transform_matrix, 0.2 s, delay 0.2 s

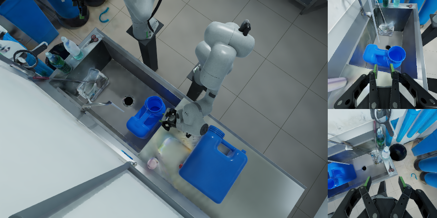R 303 -483 426, 43 -18 -88, -37 -93 1, 87. L 460 276 193, 17 -68 -72, -97 -23 -2, 42. Camera 598 393 1501, -14 -11 -98, -62 78 0
right matrix: 0.822 -0.370 0.433 0.303 -0.322 -0.929 -0.183 -0.483 0.470 0.011 -0.882 0.426; gripper: 0.087
left matrix: 0.149 -0.973 0.175 0.460 -0.700 -0.228 -0.677 0.276 0.699 -0.022 -0.715 0.193; gripper: 0.042

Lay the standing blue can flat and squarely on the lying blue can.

right matrix: 0.821 -0.371 0.433 0.303 -0.323 -0.929 -0.183 -0.483 0.470 0.010 -0.883 0.426; gripper: 0.088
left matrix: 0.045 -0.999 0.021 0.466 -0.705 -0.046 -0.707 0.224 0.707 0.017 -0.707 0.136
